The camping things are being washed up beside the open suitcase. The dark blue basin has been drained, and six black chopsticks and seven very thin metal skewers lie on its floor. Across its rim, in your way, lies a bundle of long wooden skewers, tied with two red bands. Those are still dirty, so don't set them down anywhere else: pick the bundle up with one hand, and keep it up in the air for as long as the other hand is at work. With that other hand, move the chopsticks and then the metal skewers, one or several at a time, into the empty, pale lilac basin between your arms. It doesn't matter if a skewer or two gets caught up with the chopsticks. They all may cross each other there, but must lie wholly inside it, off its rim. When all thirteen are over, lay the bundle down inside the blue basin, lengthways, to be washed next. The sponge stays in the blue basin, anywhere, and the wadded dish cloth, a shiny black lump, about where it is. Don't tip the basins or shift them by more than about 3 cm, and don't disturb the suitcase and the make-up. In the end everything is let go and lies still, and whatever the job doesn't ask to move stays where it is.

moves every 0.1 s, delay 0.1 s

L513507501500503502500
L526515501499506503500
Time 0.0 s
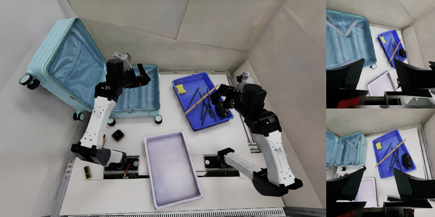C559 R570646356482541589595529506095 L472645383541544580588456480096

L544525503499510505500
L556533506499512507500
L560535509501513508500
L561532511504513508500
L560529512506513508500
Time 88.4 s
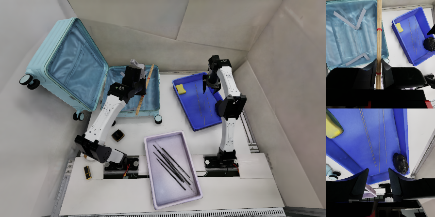C559 R581701404503598518599499489064 L473662381521563575598490481015

R500498500
R500497500
R500497501
R500498501
hold
hold
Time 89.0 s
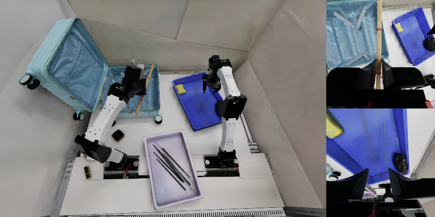C559 R581701404503598518599499489064 L473662381521563575598490481015

R500513501498500500489
R500526501495500500489
R501541500493500501475
R501549501491500501482
R501553502491500501487
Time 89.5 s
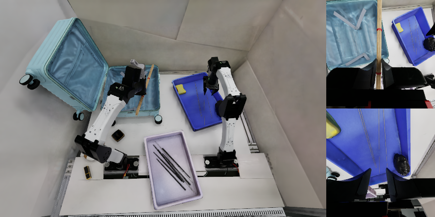C559 R581706403503599515599499489043 L473662381521563575598490481015

R501555504492500501490
R501559503492500501490
R501558501491500501493
R501549501493500501500
R500542501495500501500
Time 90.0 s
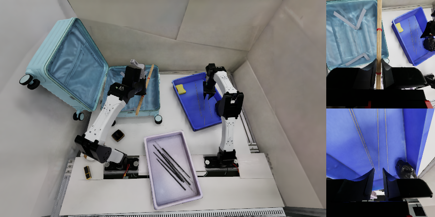C559 R581720404502600509599499488027 L473662381521563575598490481015

R500537499495499500500
R500535498495499500500
R500533498495499500500
R500533496495499500500
R500532495494499500500
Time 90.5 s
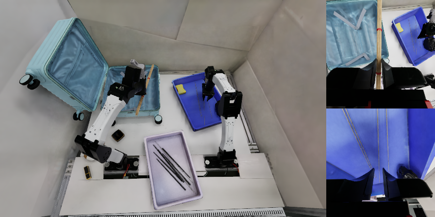C559 R581726405501599510599500488027 L473662381521563575598490481015

R500531495494499500500
R500529496495499500500
R500530495494499500500
R500528493494499500500
R500525494494499500500
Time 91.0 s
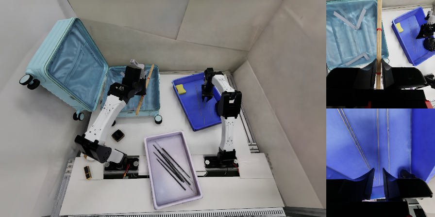C559 R581729405501599510599500488027 L473662381521563575598490481015

R500523493494499500500
R500521493494499500500
R500521493494499500500
R500521492493499500500
R500519492494500500500
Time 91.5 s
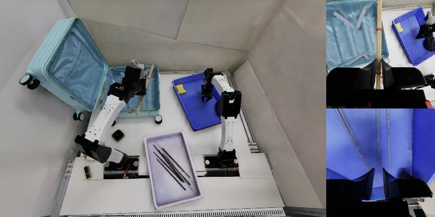C559 R581730406501599510599500488027 L473662381521563575598490481015

R500514494495500500500
R500505496
R500501498
R500501498
R500501498
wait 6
R500501500499500500473
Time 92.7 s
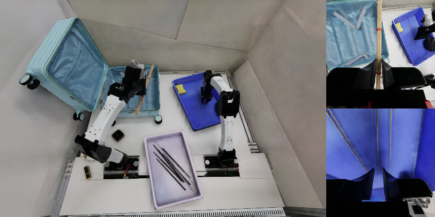C559 R581735404501600506599499488027 L473662381521563575598490481015

R500501499499500500473
R500501500500500500484
R498501501
R498501501
R498501500
R498501500
R498501500
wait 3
R499493500
R499472503502499500498
R499444504504497500498
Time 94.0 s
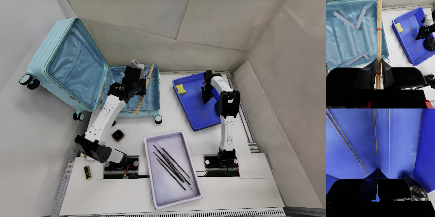C559 R582735404501600505599499489002 L473662381521563575598490481015

R500415503508495500498
R502396497510493499498
R503397486509492498498
R504411480507493498498
R503434481505495498498
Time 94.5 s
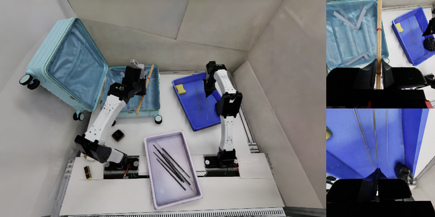C559 R581714407500599512600501492002 L473662381521563575598490481015

R503457484504496498498
R502471489503497498498
R502475493504498498498
R502474494505498498498
R501474496505498498498
